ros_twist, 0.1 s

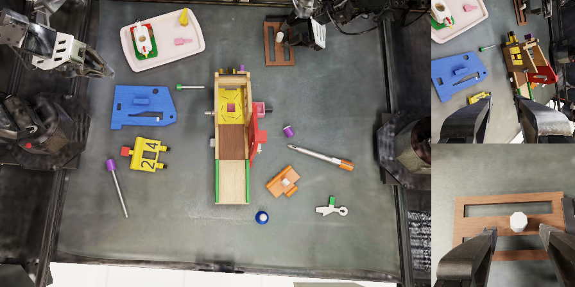R 306 -133 30, -2 71 -70, 100 5 2, 43. L 67 267 243, 7 -66 -75, -22 -74 64, 28. Camera -225 26 863, 25 2 -97, 5 -100 0

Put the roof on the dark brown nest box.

right_twist: {linear: {x: 0.000, y: 0.011, z: -0.013}, angular: {x: 0.00, y: 0.00, z: 0.00}}
right_gripper: {position: 0.043}
left_twist: {linear: {x: -0.001, y: 0.001, z: -0.008}, angular: {x: 0.01, y: 0.02, z: -0.02}}
left_gripper: {position: 0.029}
